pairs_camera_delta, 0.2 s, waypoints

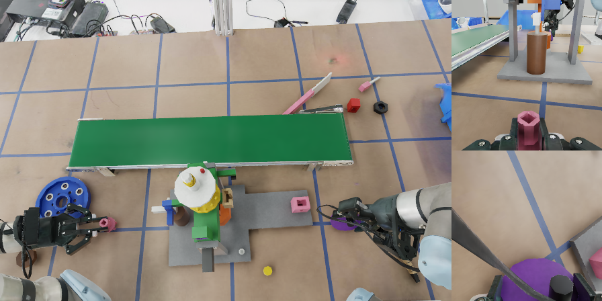R 309 182 748, -42 33 85, -84 -51 -21, 72. L -328 196 777, 95 -7 30, 20 89 -41, 22. Camera 807, -5 -40 -91

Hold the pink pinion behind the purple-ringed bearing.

R: position x=+0 y=-6 z=-13 grip=-40 | L: position x=-1 y=-6 z=-13 rotation rx=+0.0 ry=+0.0 rz=+0.1 grip=-22
